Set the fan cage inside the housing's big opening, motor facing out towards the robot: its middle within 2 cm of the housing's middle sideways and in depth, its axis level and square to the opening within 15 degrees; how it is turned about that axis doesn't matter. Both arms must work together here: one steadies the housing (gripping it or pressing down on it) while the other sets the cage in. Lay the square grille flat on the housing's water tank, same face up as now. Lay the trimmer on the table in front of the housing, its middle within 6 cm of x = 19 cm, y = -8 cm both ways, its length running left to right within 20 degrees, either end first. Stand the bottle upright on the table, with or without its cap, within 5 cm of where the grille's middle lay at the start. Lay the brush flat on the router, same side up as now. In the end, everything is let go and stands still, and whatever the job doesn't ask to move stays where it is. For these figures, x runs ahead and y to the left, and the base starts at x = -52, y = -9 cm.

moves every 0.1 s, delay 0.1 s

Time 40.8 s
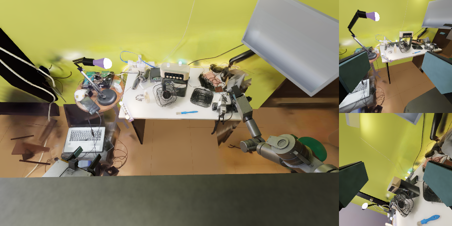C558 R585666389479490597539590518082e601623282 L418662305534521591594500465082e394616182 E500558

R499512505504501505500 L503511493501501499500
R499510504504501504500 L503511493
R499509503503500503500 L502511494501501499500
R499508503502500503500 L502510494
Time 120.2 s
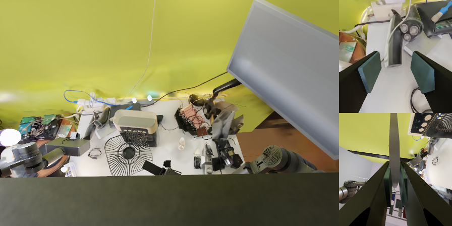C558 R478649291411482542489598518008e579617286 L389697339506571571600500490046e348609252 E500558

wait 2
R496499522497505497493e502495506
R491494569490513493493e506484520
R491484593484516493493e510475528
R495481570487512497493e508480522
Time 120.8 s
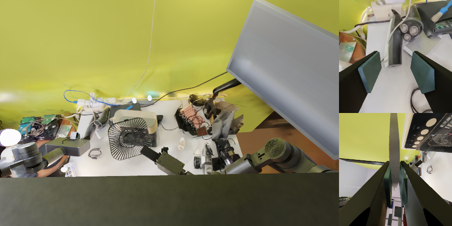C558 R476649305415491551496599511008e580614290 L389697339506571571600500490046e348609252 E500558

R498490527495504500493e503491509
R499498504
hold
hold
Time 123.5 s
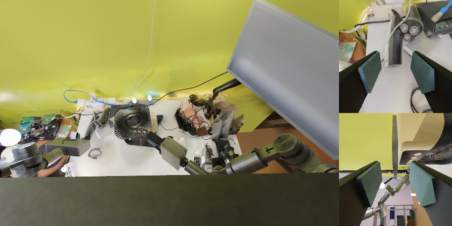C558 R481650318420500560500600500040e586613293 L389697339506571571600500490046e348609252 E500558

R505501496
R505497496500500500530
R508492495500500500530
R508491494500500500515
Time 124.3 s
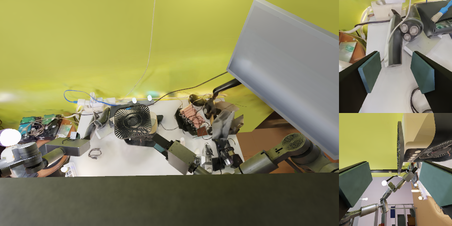C558 R488646312420501560500600499070e594614293 L389697339506571571600500490046e348609252 E500558

R503497499
hold
hold
hold
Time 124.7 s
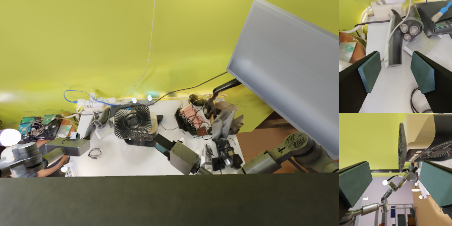C558 R489645311420501560500600499070e595613294 L389697339506571571600500490046e348609252 E500558

L500505503500501500524
L499510507500502500524
L498511508500502500510
L498511508
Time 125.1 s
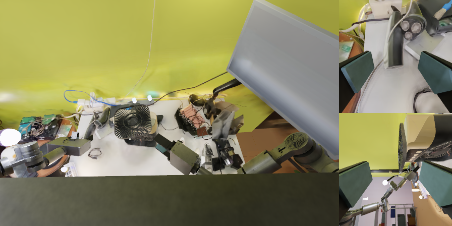C558 R489645311420501560500600499070e595613294 L388700340508571570599500489070e349610254 E500558

L499511508500501500500e504500513
L499511508500502500500e504499514
L499510509
L498510507500502500500
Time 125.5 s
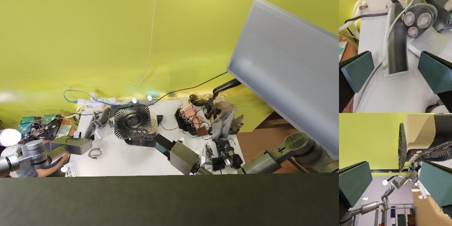C558 R489645311420501560500600499070e595613294 L388705344510571570599500486070e351611258 E500558

L499505503500501500460
L499501501500500500460
L500500500500500500475
L501500500500500500486
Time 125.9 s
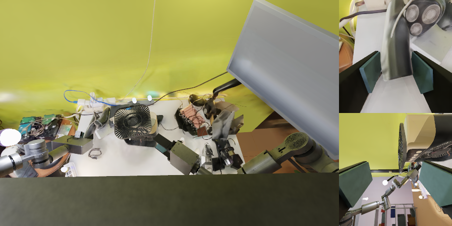C558 R489645311420501560500600499070e595613294 L388707345511571570599500484044e352612259 E500558

L500500500500500500486
L500500500500500500486
L499498497
L499496494
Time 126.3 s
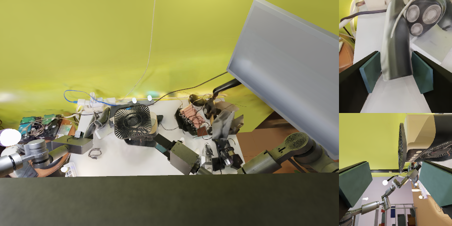C558 R489645311420500560500600499070e595613294 L388707345511571570599500484044e352611259 E500558

L498496490
L498497487498500500490
L498497486497500500490e490488505
L497496488497500501490e491488505
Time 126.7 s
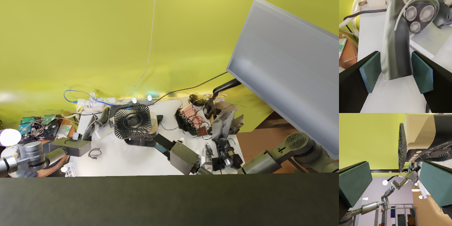C558 R489645311420500560500600499070e595613294 L387705340511572568599500485044e349609257 E500558

L497496488497500501490
L498496487498500500490
L498497489498501500490
L498498488497500501490
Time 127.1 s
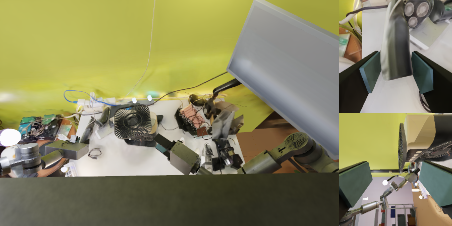C558 R489645311420500560500600499070e595613294 L386703335511575566599500485044e346605257 E500558

L497497487
L498496487498501500490
L498497487497500500490e493490501
L497497489497500501490
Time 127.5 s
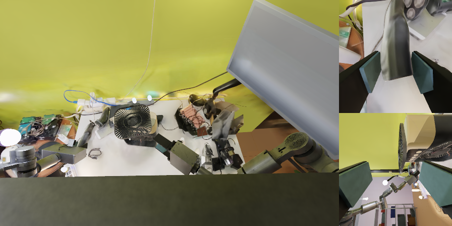C558 R489645311420500560500600499070e595613294 L386702329510577563599500485044e343602256 E500558

L499497490
L498497491498500500490
L498498491
L501493495501500500490
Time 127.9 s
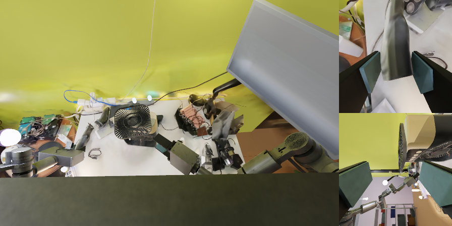C558 R489645311420500560500600499070e595613294 L385701325510580560599499484044e341599257 E500558

L504489497502500500490
L505488497503500500490
L505488497503500500490
L505488496503500499490
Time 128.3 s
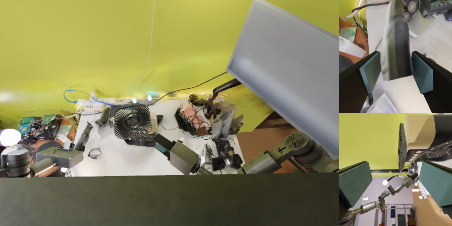C558 R489645311420500560500600499070e595613294 L387696323510577563599500485044e340598254 E500558

L504490497
L501497498
Le501503496
Le501503495
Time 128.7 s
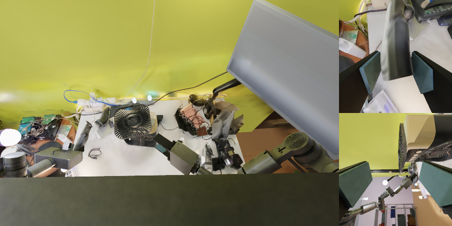C558 R489645311420500560500600499070e595613294 L388693323510576564599500485044e339597252 E500558

hold
hold
hold
L502498502502501500490e500501498
L506495507504505499490e499500498
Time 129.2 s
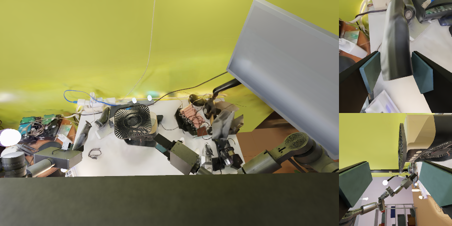C558 R489645311420500560500600499070e595613294 L387693323510575565599500484044e339598251 E500558

L511492510506510498490e498497499
L516489512508514497490e497496499
L519490508508518497490e497495499
L520492500507521499490e496494499
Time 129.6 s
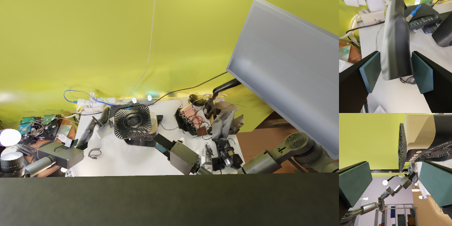C558 R489645311420500560500600499070e595613294 L395689327526568569594498466044e338597251 E500558

L519496491504524500490e496494499
L516501484501525502490e496493499
L509506478500523504490e497494500
L504510474498521504490e497495499
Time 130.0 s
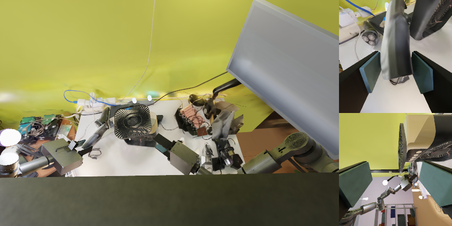C558 R489645311420500560500600499070e595613294 L403688322549565558576501435044e337594250 E500558

L498512474496517506490e498495500
L496511479496513505490e498495502
L496506489498508503490e499499498
L498501498e500500499
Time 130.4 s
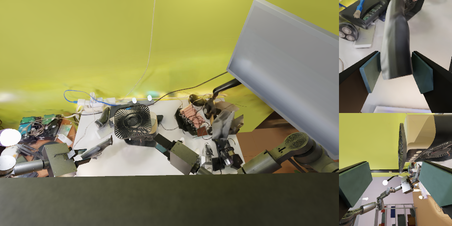C558 R489645311420500560500600499070e595613294 L402692312557571542558502418044e336592250 E500558

hold
hold
hold
hold
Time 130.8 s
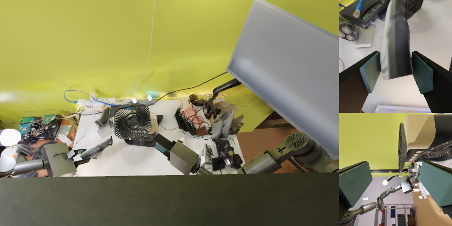C558 R489645311420500560500600499070e595613294 L402692312557571541557503418044e336592250 E500558

L503501499e501502499
L513502496500503498490e503507499
L525503491499506496490e507514497
L534504491499507496490e510518498
L541505487499510496490e513523498
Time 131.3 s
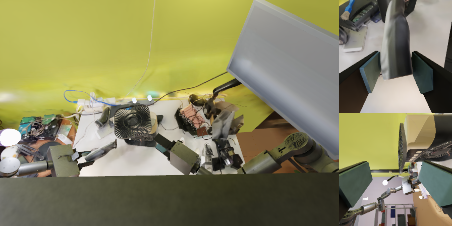C558 R489645311420500560500600499070e595613294 L409694309561570537552500414044e338596249 E500558

L546505485499512496490e517526497
L546506486499512497490e520528497
L546506487500511498490e522528497
L543506489500511500490e523527498
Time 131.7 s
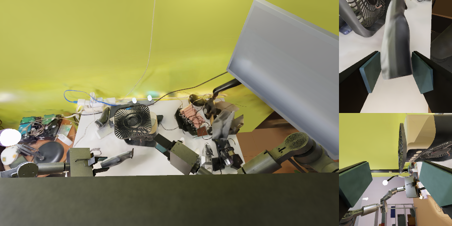C558 R489645311420500560500600499070e595613294 L429696303570568524535497406044e346607248 E500558

L538506492500510501490e524525499
L534504496501507501490e523522499
L529504498502506502490e521519499
L523503500502505503490e519515499
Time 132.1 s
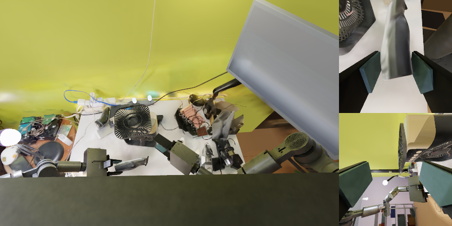C558 R489645311420500560500600499070e595613294 L443699300571569515523498403044e354617248 E500558

L516502501501503502490e514511500
L510500502e508506500
L504500501e503502500
hold
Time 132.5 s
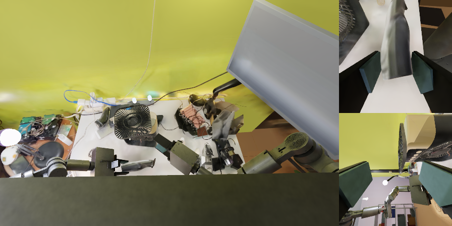C558 R489645311420500560500600499070e595613294 L450700300570571513518500402044e361622248 E500558

hold
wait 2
L500506501
L500512501
L500513500
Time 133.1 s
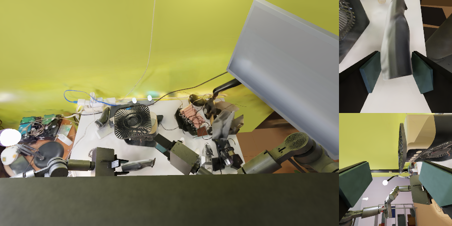C558 R489645311420500560500600499070e595613294 L450702300570571513518500402044e361622249 E500558

L500508500
L500505500
L500504500
L500504499
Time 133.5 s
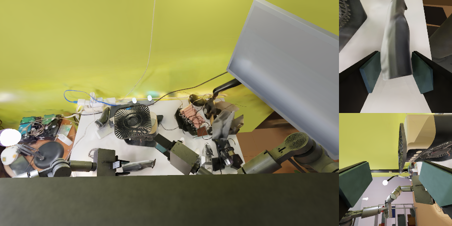C558 R489645311420500560500600499070e595613294 L450705300570571513518500402044e362623249 E500558

L500504500e504504496
L500502500500500500531e504503496
L501500500500500500531
L500500500501500500519
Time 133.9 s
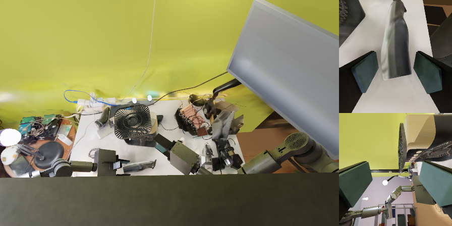C558 R489645311420500560500600499070e595613294 L450706300570571513518500402065e364624249 E500558

hold
hold
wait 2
L499495500
L497489499
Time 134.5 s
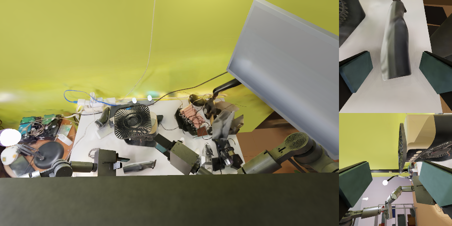C558 R489645311420500560500600499070e595613294 L451706300570570513518501402075e363624248 E500558

L496487499
L496487499
L496487500
L498492500
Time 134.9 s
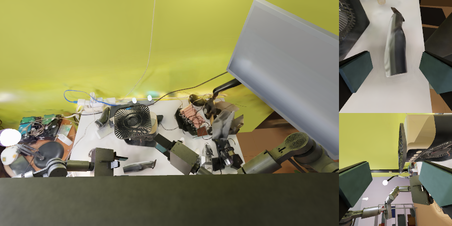C558 R489645311420500560500600499070e595613294 L449700300570570513518501402075e361622247 E500558

L498492500
L497488499
L497487499
L497488499
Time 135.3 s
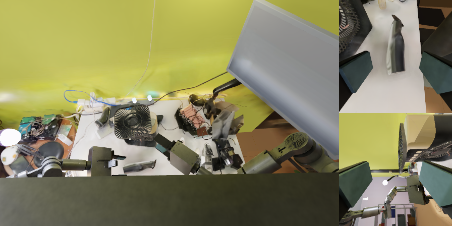C558 R489645311420500560500600499070e595613294 L448695300570570513518501402075e358620246 E500558

L496487500
L497492500
L499498500
hold
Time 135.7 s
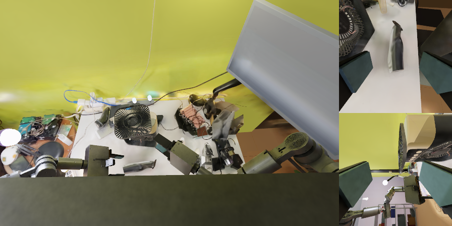C558 R489645311420500560500600499070e595613294 L447691300570570513518501402075e356619245 E500558

hold
hold
hold
hold
